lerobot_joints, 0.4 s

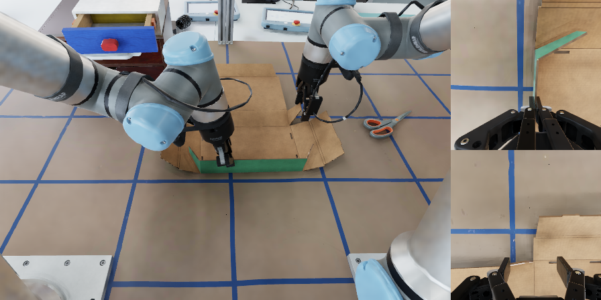R joints 93 -74 114 -132 -91 92, 514 -212 60, 0 0 -100, -100 -3 0, 70. L joints -115 -100 -130 -32 78 -118, 335 1 50, 2 -26 -97, 100 2 2, 4. Camera -78 32 577, 65 -3 -76, -2 -100 2
{"right_j1.pos": 93.5, "right_j2.pos": -73.9, "right_j3.pos": 114.2, "right_j4.pos": -131.8, "right_j5.pos": -90.5, "right_j6.pos": 92.1, "right_grip.pos": 80, "left_j1.pos": -115.3, "left_j2.pos": -99.7, "left_j3.pos": -130.1, "left_j4.pos": -31.9, "left_j5.pos": 77.7, "left_j6.pos": -118.2, "left_grip.pos": 4}

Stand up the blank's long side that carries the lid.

{"right_j1.pos": 93.6, "right_j2.pos": -78.0, "right_j3.pos": 118.6, "right_j4.pos": -132.2, "right_j5.pos": -90.5, "right_j6.pos": 92.2, "right_grip.pos": 91, "left_j1.pos": -115.3, "left_j2.pos": -99.7, "left_j3.pos": -130.1, "left_j4.pos": -31.9, "left_j5.pos": 77.7, "left_j6.pos": -118.2, "left_grip.pos": 2}
